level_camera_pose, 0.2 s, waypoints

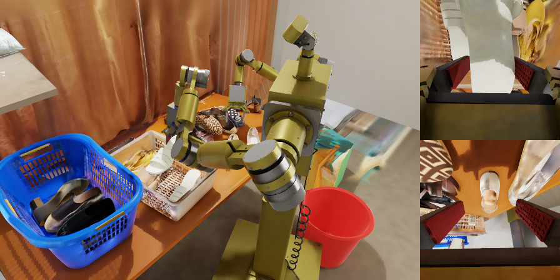R 133 845 1401, -10 76 -65, 99 0 -15, 81. L -151 772 1076, -16 99 5, -85 -16 50, 68. Camera 966, 0 56 83, 100 0 0
R533711600490576435599500485081 L462693519484599505415484550068

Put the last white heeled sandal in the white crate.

R533711600490576435599500485083 L462698518486599506415485550028
